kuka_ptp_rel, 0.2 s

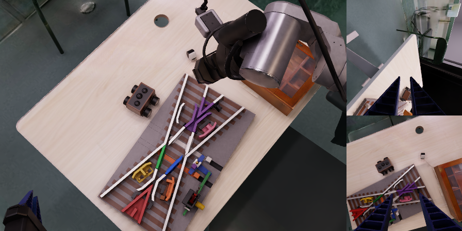R joints -56 -82 39 -106 -79 69 -53, 466 -307 268, 46 11 -88, 7 -99 -9, 52. L joints -27 66 -59 -122 -10 47 -89, 430 185 126, 79 -18 -59, 60 -2 80, 20. Camera 169 -56 1024, 29 -16 -94, -48 -88 0

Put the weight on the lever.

R: PTP_REL {A1 1.76, A2 1.40, A3 1.42, A4 0.32, A5 7.34, A6 -4.14, A7 3.59}
R: GRIP(57.3)
L: PTP_REL {A1 0.61, A2 0.01, A3 0.02, A4 3.67, A5 -3.28, A6 -2.16, A7 0.21}
L: GRIP(21.7)
